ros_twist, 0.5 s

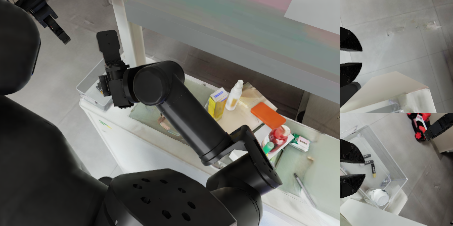R 344 144 110, 37 59 -71, 77 -63 -12, 19. L 407 389 126, 23 2 -97, -27 -96 -8, 20. Camera 35 -246 706, 43 24 -87, 49 -87 0

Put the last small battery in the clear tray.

right_twist: {linear: {x: -0.002, y: -0.074, z: 0.016}, angular: {x: 0.02, y: 0.00, z: -0.25}}
right_gripper: {position: 0.020}
left_twist: {linear: {x: 0.000, y: 0.000, z: 0.000}, angular: {x: 0.00, y: 0.00, z: 0.00}}
left_gripper: {position: 0.020}
